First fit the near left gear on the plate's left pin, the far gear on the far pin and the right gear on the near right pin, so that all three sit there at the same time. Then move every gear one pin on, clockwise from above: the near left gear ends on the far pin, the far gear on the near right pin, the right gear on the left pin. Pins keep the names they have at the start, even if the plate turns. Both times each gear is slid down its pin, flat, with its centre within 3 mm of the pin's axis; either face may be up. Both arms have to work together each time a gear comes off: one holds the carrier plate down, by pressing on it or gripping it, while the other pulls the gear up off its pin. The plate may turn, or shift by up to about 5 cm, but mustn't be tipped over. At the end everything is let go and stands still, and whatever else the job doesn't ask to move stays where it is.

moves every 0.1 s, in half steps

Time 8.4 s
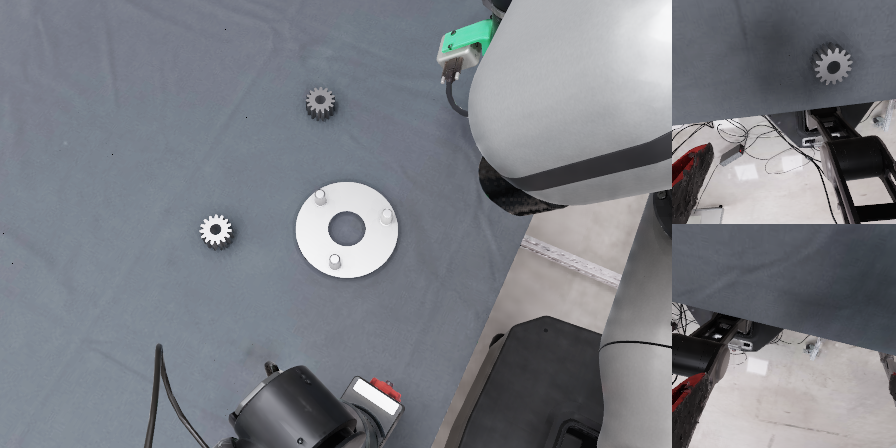C569 R555665351523596483525511596098 L507664252521598499555489583098

R478504493500508500500
R456510489502516499500
R419520478504526498494
R394524469504534498494
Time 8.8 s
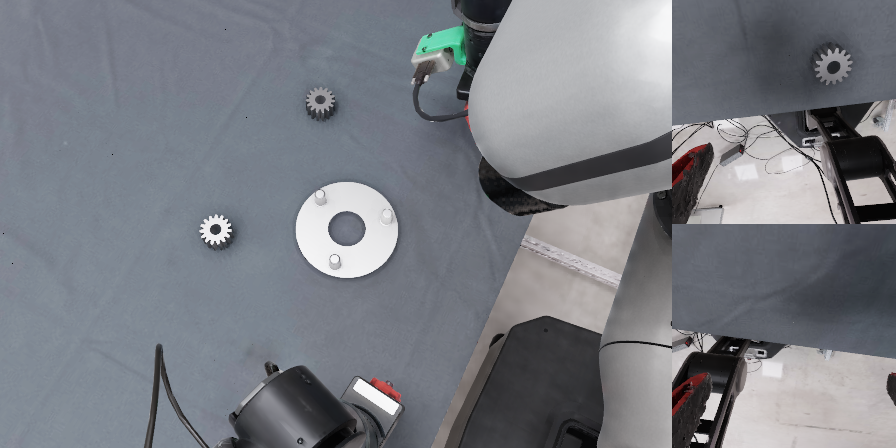C569 R545667348522596481540509591094 L507664252521598499555489583098

R382526462504536498492
R379528461504536500494
R377528462503536501493
R379526461502538499495
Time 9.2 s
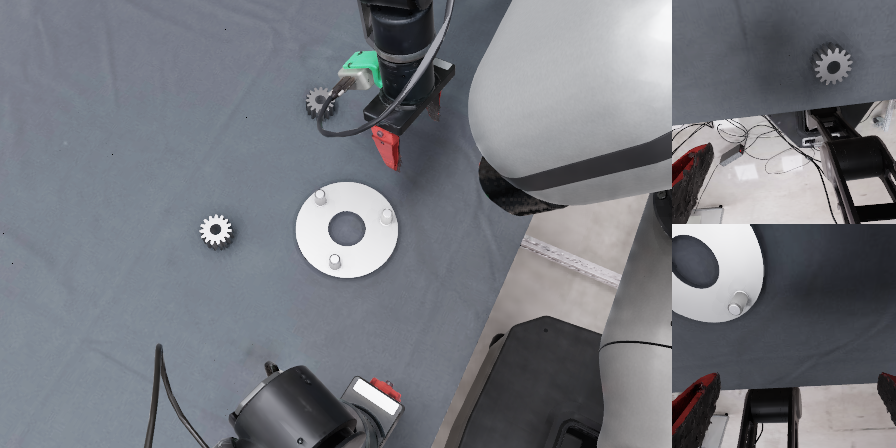C569 R521672341517596478564506577085 L507664252521598499555489583098

R379528461504538498493
R379528461504538498495
R378528459504538498493
R381528460504538498495
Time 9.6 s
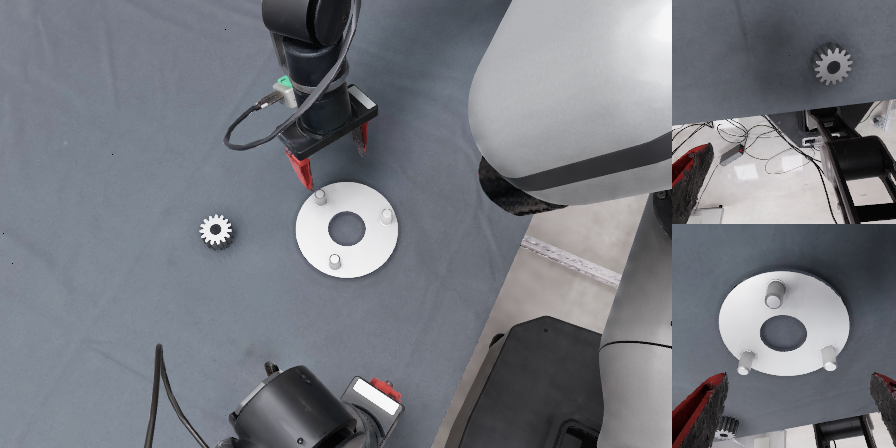C569 R497677334512596476583503556076 L507664252521598499555489583098

R380526458504538500493
R380528458504538498495
R387526459504536498493
R394526460504534498495
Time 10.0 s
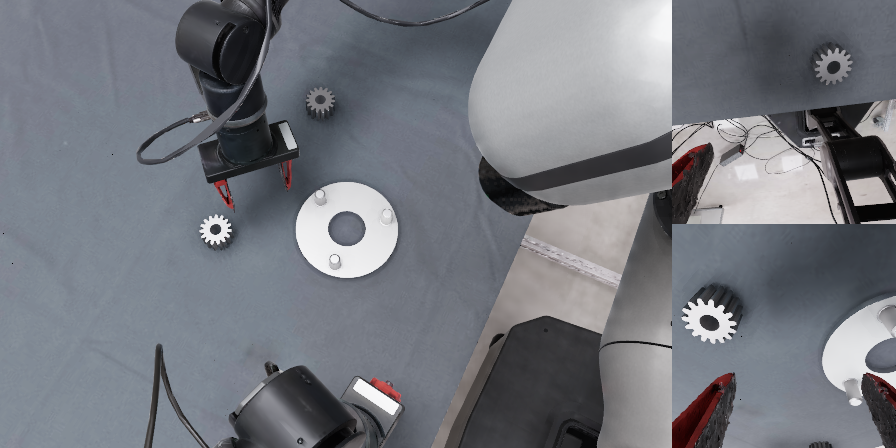C569 R474682326507597476595501531068 L507664252521598499555489583098

R411522467504528498495
R425520471504524498500
R446516478502518499500
R462512483502514499500
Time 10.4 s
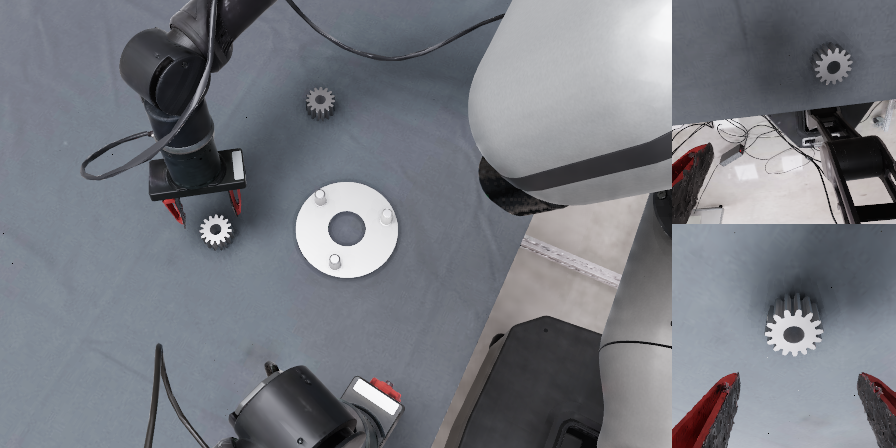C569 R460685321504597477599500517064 L507664252521598499555489583098

R481508494502508499500
R493504499
R500504504
R499504507
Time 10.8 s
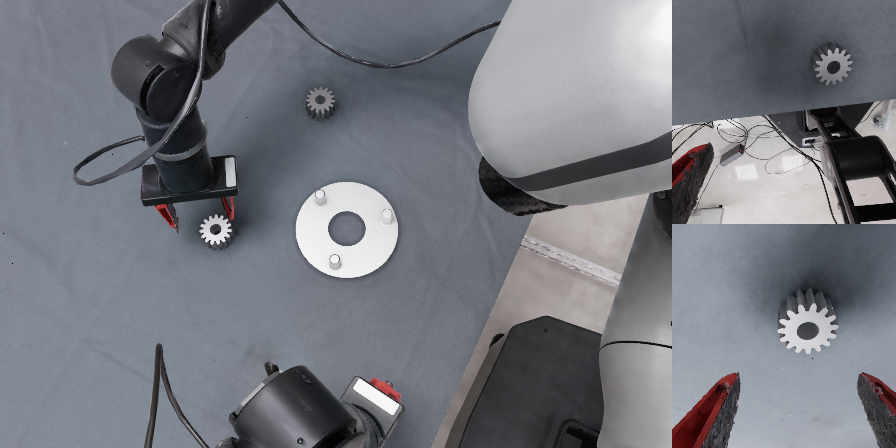C569 R458686320503597477599500515064 L507664252521598499555489583098

R499504507
R499504507
R500504504
R499502503
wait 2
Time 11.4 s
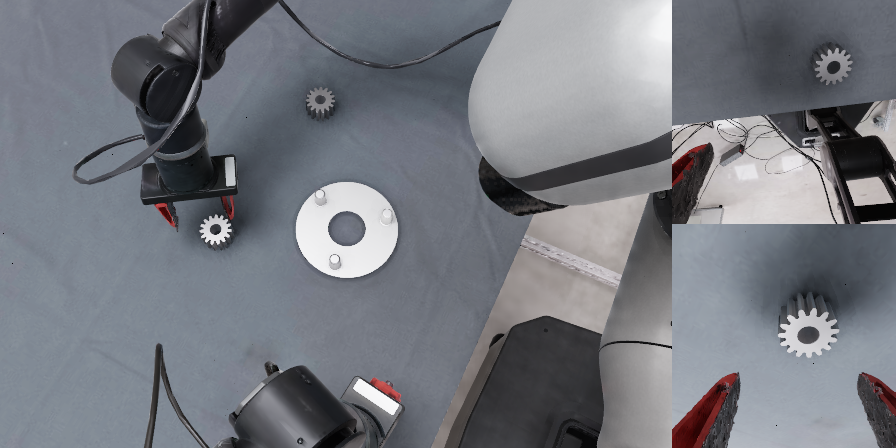C569 R458686321503597477599500514064 L507664252521598499555489583098

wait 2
R509516504
R515532508
R513548504
R507552501
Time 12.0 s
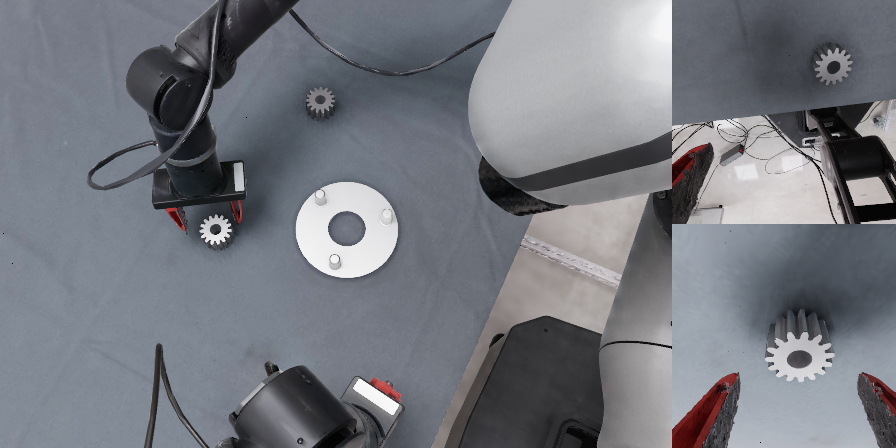C569 R460693322503597478599500514064 L507664252521598499555489583098

R502546499
R500538496
R499522494
R500512496
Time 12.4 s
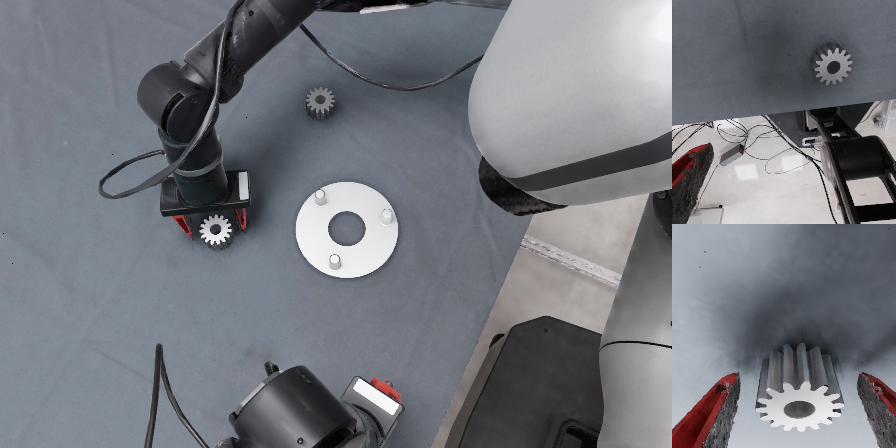C569 R460699322503597477599500514064 L507664252521598499555489583098

R498504496498500501490
R498502496500500500490
R501502497500500500469
R501502497500498500473
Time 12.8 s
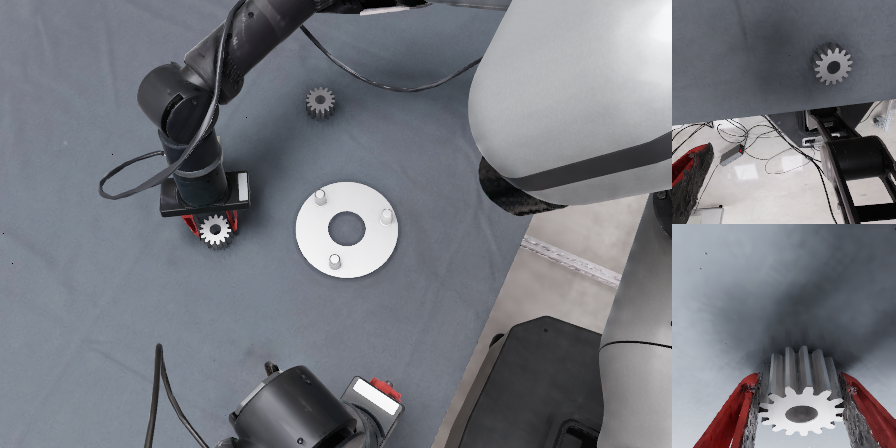C569 R460700322503597477599500513042 L507664252521598499555489583098

R501500497500498500486
R501500497500500500487
R501500497500500500487
hold
R501480497 L505522511497484499492
R499458498 L511544521495470498492
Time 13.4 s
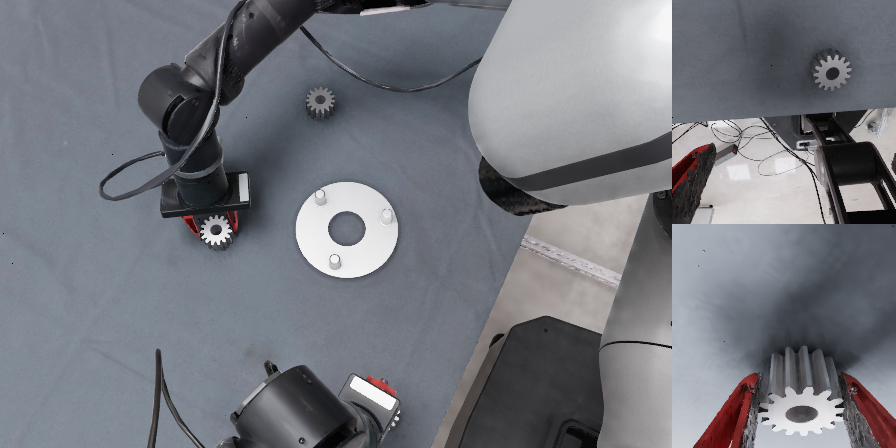C569 R460699322504597478599500514042 L507666253520598500548490587093

R506420504 L524576537489454497481
R510390511499496503490 L535596547487440496485
R549418534499472503490 L544594543489448492482
R583456548498450505490 L545582535490456489489
